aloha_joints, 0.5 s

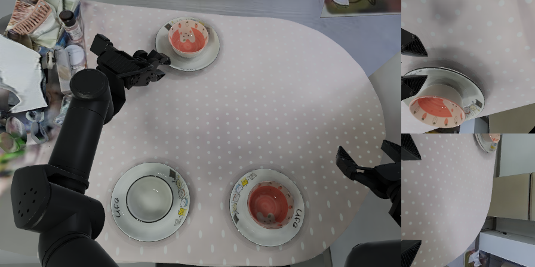R joints 25 -22 -16 -160 -56 72 -29, 372 -219 194, 81 12 -58, 16 -99 2, 108. L joints -44 39 -39 -61 138 28 43, 631 270 68, 52 -35 -78, 65 -43 63, 31. Camera 132 217 878, 34 -7 -94, 1 -100 8
[-0.774, 0.679, -0.679, -1.068, 2.416, 0.490, 0.758, 0.29, 0.439, -0.387, -0.280, -2.797, -0.970, 1.263, -0.507, 1.00]

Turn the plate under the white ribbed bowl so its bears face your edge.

[-0.915, 0.742, -0.756, -0.847, 2.381, 0.947, 0.636, 0.30, 0.439, -0.387, -0.280, -2.797, -0.970, 1.263, -0.507, 1.00]
